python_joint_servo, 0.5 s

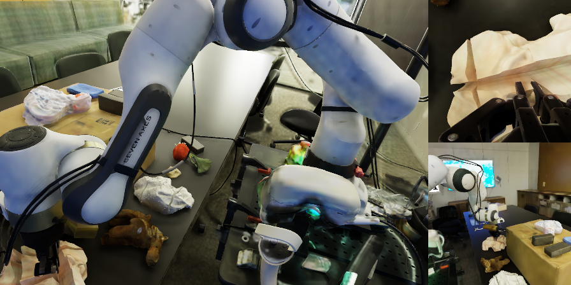R joints 25 58 12 -90 -21 148 11, 539 396 96, 1 -1 -100, -60 80 -2, 14. Camera 177 666 688, 17 -84 -51, -94 -29 16
arm.servo_j([0.439, 1.013, 0.210, -1.577, -0.367, 2.591, 0.192])
arm.gripper.move(0.014)

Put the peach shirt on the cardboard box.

arm.servo_j([0.413, 0.982, 0.235, -1.621, -0.362, 2.586, 0.188])
arm.gripper.move(0.000)
